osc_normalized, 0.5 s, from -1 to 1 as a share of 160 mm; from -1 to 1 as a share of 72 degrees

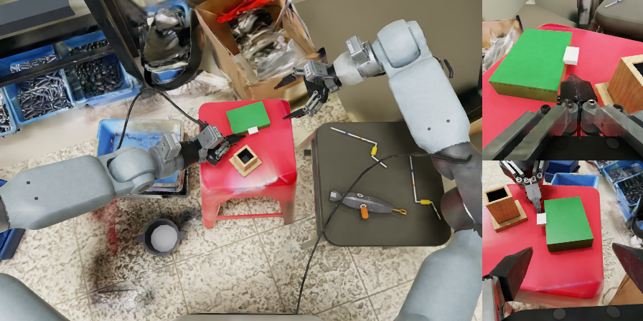R 570 -87 476, -16 81 -57, 98 21 1, 86. L 496 8 432, 42 -80 -43, -88 -47 0, 0. Camera 154 3 1285, 31 1 -95, 0 -100 -1

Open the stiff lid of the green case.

[-0.021, 0.097, -0.137, 0.000, 0.007, 0.047, -0.68, 0.001, -0.001, 0.005, 0.000, 0.000, 0.000, 1.00]
